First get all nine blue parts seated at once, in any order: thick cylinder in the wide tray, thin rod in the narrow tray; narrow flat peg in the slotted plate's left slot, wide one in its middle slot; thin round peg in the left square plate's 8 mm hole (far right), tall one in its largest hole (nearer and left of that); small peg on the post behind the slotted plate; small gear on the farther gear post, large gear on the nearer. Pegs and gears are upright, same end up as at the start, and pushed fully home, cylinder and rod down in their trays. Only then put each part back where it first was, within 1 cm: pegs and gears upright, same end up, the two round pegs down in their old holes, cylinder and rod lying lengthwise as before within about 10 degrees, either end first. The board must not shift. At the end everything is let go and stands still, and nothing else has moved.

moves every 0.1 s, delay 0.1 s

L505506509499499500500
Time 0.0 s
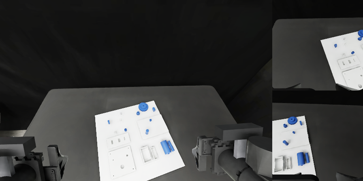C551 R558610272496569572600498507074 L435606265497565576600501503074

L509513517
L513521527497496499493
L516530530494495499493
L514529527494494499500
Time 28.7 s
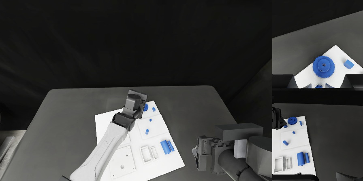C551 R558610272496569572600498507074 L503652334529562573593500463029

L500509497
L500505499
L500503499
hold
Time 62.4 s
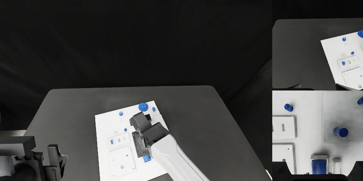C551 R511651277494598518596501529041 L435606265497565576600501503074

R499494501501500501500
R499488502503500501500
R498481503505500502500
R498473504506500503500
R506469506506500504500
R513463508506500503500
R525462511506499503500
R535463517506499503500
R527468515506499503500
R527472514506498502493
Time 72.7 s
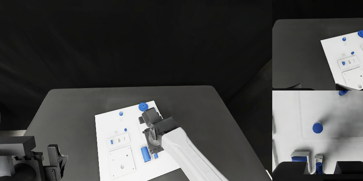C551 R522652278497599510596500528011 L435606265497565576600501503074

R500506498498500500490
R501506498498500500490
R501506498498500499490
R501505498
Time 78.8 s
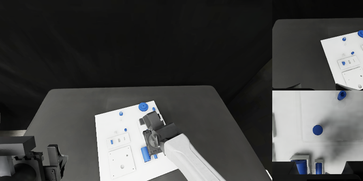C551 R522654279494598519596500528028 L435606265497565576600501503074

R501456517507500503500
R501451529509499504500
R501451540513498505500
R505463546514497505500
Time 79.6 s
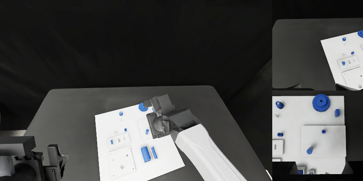C551 R524637296489592538595500530028 L435606265497565576600501503074

R503499545511495505500
R506498547512495506500
R506498547512495506500
R505499545511495505500
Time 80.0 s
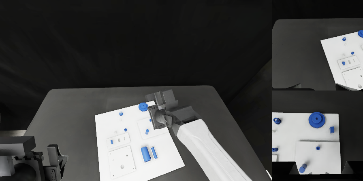C551 R525637310484585550595500532028 L435606265497565576600501503074

R504504544510494505500
R503508545510494505500
R502508534508495504500
R502513528506496503500
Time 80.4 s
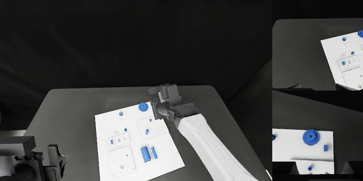C551 R527639323479578559594499534028 L435606265497565576600501503074

R501514525505496503500
R501517523504496503500
R503519520502496502500
R503515517502497502500
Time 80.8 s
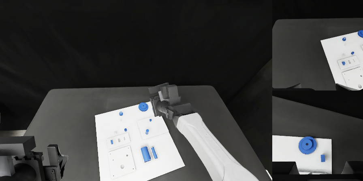C551 R527644329477575562593499536028 L435606265497565576600501503074

R502510515502497502500
R501506514502498502500
R501505513501498502500
R501505514502498502500
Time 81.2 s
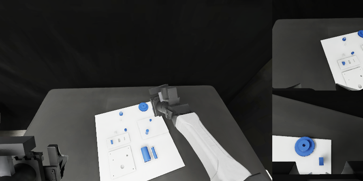C551 R527648332476574562593499537028 L435606265497565576600501503074

R502506513
R502506513
R502505511
R501502510
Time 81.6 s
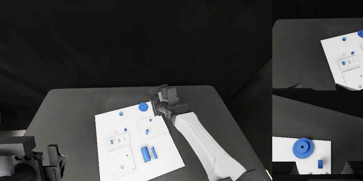C551 R528650333476574563593499537028 L435606265497565576600501503074

R501500509
R501498509
R500498509
R501498509
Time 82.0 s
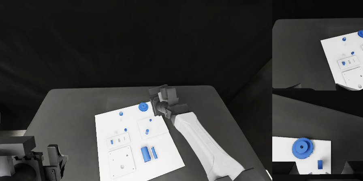C551 R528650334475574563593499537028 L435606265497565576600501503074

R501500506
R501502503
R500502501
hold
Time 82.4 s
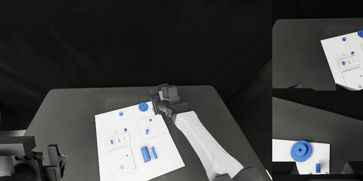C551 R528650335474573563592500538028 L435606265497565576600501503074

hold
hold
hold
hold
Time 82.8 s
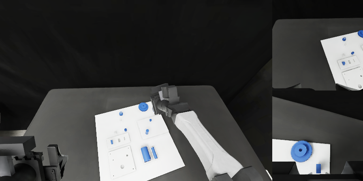C551 R528650336473573563592500539028 L435606265497565576600501503074

hold
R496497507
R493496513502499500500
R492496512
R493505505
R494512501
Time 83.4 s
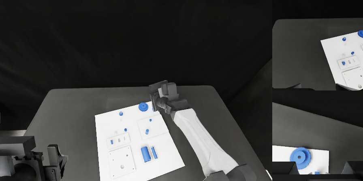C551 R527648340473570566592499539028 L435606265497565576600501503074

R496514499
R496513497
R497510497
R497511495498500499500
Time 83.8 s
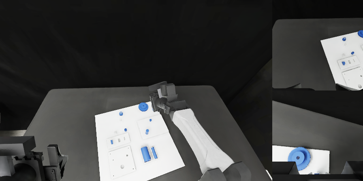C551 R527650342473570566592499539028 L435606265497565576600501503074

R498517490495500499500
R499519489495500499500
R499520489495500499500
R499519489495500499500
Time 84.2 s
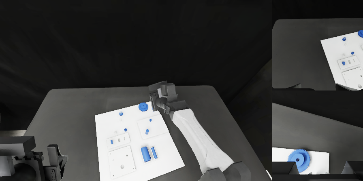C551 R527651341473570566592499539028 L435606265497565576600501503074

R498515491496500499500
R498513491496500499500
R498513491496500499500
R498513492496500499500
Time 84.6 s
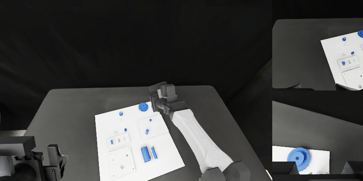C551 R527652341473571565592500539028 L435606265497565576600501503074

R499511493497500499500
R499507495
R499504497
R498499500
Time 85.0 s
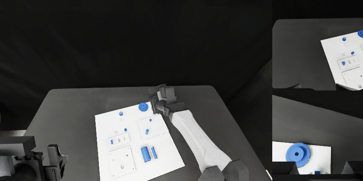C551 R527655339474573563592500539028 L435606265497565576600501503074

R498497500
R498497501
R499497501
R500497501
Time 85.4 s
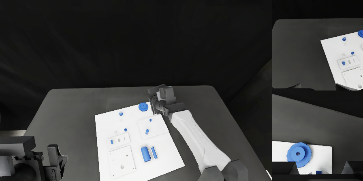C551 R526655339473573562592500539028 L435606265497565576600501503074

R501497501
R501497501
R501498501
R501497501
R501498501
R501497501
R501498501
R501498501
R501498501
hold
R500498500
hold
R500497500
R500497501
R500497501
R500497501
R500497501
R500497501
R500497501
R500496501
R500497501
R500496501
R500496501
R499497501
R500498501
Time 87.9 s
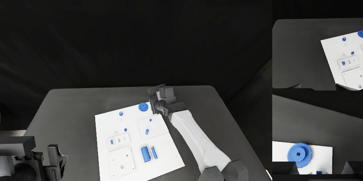C551 R526655339473573563592500539028 L435606265497565576600501503074

R500498501
hold
hold
hold
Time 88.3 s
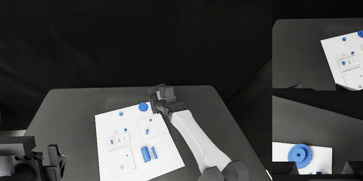C551 R526654339473573563592500539028 L435606265497565576600501503074

hold
R500501499500500500472
R500501499500500500472
R500501499500500500487
R500501499500500500492
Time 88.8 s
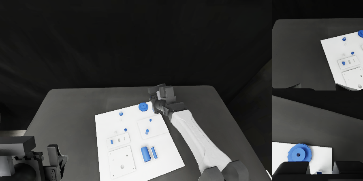C551 R526654339473573563592500539009 L435606265497565576600501503074

R500501499500500500492
R500501499500500500492
R500493500501500500492
R500485501503500501492
R500474502505500501492
R500463502507500502492
R495457497506500501492
R490455492505500501492
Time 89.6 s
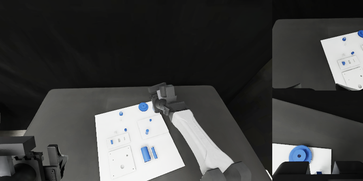C551 R526649340473570566592499539008 L435606265497565576600501503074

R481463484502501500492
R472472476
R466484469498501498492
R465492466497502497492
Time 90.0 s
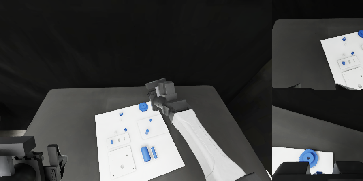C551 R519639335473569567592498539008 L435606265497565576600501503074

R472496470497504497492
R475497470497505497492
R476496470497506496492
R477494470497506496492
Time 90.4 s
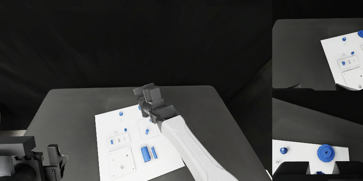C551 R508640325477572565592495538008 L435606265497565576600501503074

R473492469498506496492
R472492468498506496492
R474493469498506496492
R474494470498506496492
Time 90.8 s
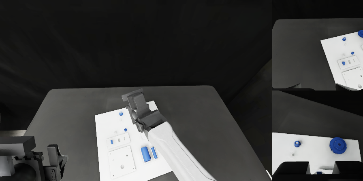C551 R498640315483576563593492536008 L435606265497565576600501503074

R473492472499506497492
R474489476501506498492
R471491478502506499492
R470496478502505500492
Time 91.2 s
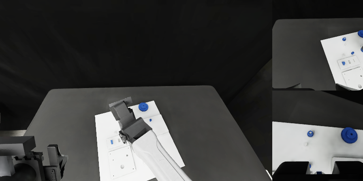C551 R489641304489579560594488533008 L435606265497565576600501503074

R475499482502505500492
R480507485501504500492
R485514489501503500492
R489519491
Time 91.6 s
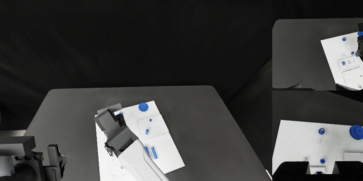C551 R480641299489577563594488531008 L435606265497565576600501503074

R492523489
R495522489497502498492
R496520492498501499492
R496520494
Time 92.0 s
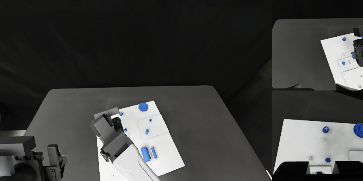C551 R478644297490576564595488530008 L435606265497565576600501503074

R498522493497501498492
R497521492497501498492
R496522492498500498492
R497525492497500498492
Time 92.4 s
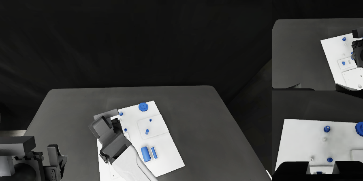C551 R477645297489576564595489529008 L435606265497565576600501503074

R499524492497500497492
R500520494497500498492
R500519495497500498492
R500518495497500497492
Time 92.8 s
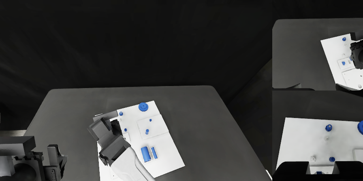C551 R476647296490576564595489529008 L435606265497565576600501503074

R500517495497500497492
R500517495497500498492
R500517496497500498492
R501516496497500498492
R501511498
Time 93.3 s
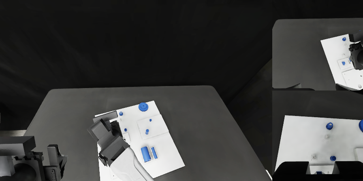C551 R476650295491577563595488529008 L435606265497565576600501503074

R500505498
hold
hold
hold
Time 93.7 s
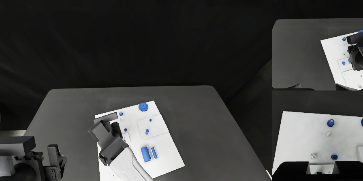C551 R476651294491578562595487529008 L435606265497565576600501503074

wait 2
R500500500
R501502500
R501504500499500499492
R500504500
R499504501
R500506501
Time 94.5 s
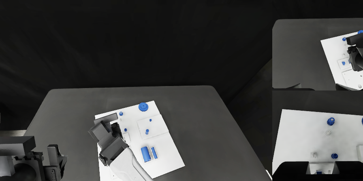C551 R477652294492579561595487529008 L435606265497565576600501503074

R500506501
R500505501
R499504501
R499504501
R499503501
